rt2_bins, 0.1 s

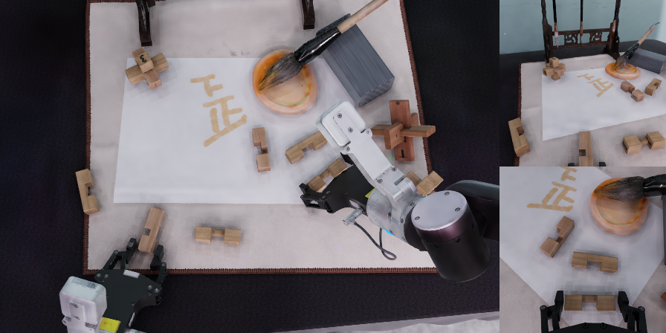R 399 -105 25, 52 40 -75, 60 -80 0, 70. L 296 156 19, 87 -27 -41, -28 -96 3, 32. Camera 143 -5 860, 31 1 -95, -3 -100 -2

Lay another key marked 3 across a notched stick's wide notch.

0 128 128 128 128 129 128 150 128 128 128 128 128 128 255
